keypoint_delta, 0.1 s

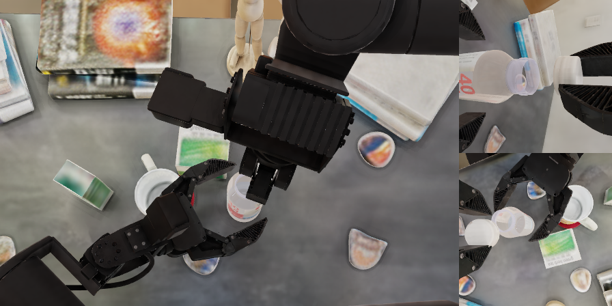R 48 619 143, -1 100 0, 35 0 94, 40. L 34 741 134, 81 38 44, 48 0 -88, 92. Camera 849, 0 97 26, 100 0 0

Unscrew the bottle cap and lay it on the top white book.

R545506530512500540492500461 L501498500504500493496500507
